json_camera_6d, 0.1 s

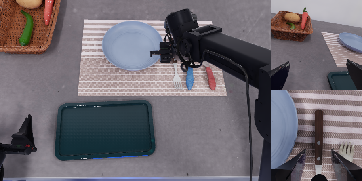R 124 -112 819, -4 -3 100, 100 -5 4, 40. L -287 66 607, 16 -75 64, 97 0 -24, 88. Camera 699, 3 -47 -88
{"right": {"position": [0.124, -0.112, 0.819], "rotation": [-0.047, -0.998, -0.036, 0.998, -0.048, 0.041], "gripper": 0.040}, "left": {"position": [-0.287, 0.066, 0.607], "rotation": [-0.176, -0.660, -0.731, 0.972, 0.003, -0.236], "gripper": 0.088}}

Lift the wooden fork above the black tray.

{"right": {"position": [0.124, -0.109, 0.827], "rotation": [-0.045, -0.998, -0.037, 0.998, -0.047, 0.042], "gripper": 0.039}, "left": {"position": [-0.287, 0.066, 0.607], "rotation": [-0.175, -0.659, -0.731, 0.972, 0.003, -0.236], "gripper": 0.088}}
